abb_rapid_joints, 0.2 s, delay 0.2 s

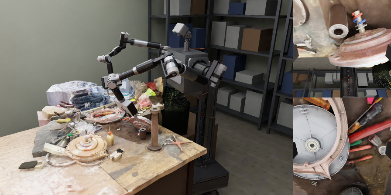R joints 10 78 -15 -66 111 82 127, 535 -162 177, -8 9 -99, -97 -24 6, 82. L joints -27 76 55 -65 -160 88 -39, 511 289 172, -48 -16 -86, 31 -95 0, 82. Camera 952 1739 866, -32 -88 -34, -94 34 0
T_ROB_R: MoveAbsJ [10.5,77.7,-14.8,-65.9,111.5,81.8,126.7], vmax, fine, tool0;
T_ROB_R: g_MoveTo 81.8;
T_ROB_L: MoveAbsJ [-27.2,75.8,55.2,-65.3,-159.7,88.3,-39.0], vmax, fine, tool0;
T_ROB_L: g_MoveTo 82.0;

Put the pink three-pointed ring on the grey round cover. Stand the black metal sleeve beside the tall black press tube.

T_ROB_R: MoveAbsJ [11.4,79.1,-19.6,-63.5,112.3,78.5,127.9], vmax, fine, tool0;
